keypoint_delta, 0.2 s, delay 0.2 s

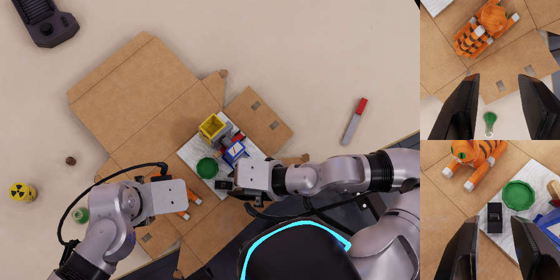R 43 866 107, -76 65 3, 7 3 100, 29. L -107 800 64, 17 98 7, 16 4 -99, 36. Camera 918, 0 98 22, 100 0 0

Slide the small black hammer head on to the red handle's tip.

R531459531499496497494496483 L528509511492501489496502499
